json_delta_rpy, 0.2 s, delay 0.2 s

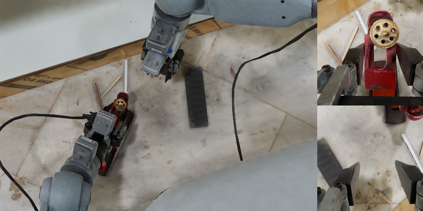R 347 -22 136, -28 23 -93, 66 75 -1, 45. L 307 92 90, 58 -49 -65, -64 -77 1, 37. Camera 115 49 1191, 15 -5 -99, -30 -95 0

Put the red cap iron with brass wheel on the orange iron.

{"right": {"grip": 0.45}, "left": {"position": {"x": -2.8, "y": -0.3, "z": -4.7}, "rotation": {"roll": -0.4, "pitch": -0.5, "yaw": -0.3}, "grip": 0.00}}
